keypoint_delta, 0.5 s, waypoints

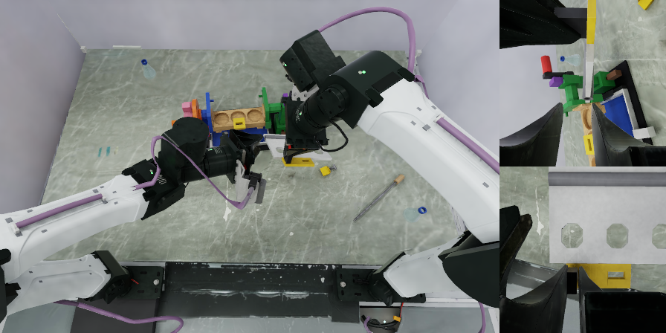R 82 512 257, -25 94 25, 97 23 9, 10. L 19 534 282, 88 33 33, -12 85 -52, 27. Camera 720, 0 92 39, 100 0 0

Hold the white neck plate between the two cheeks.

R500492501510502506491497505 L500500500501497502500505498
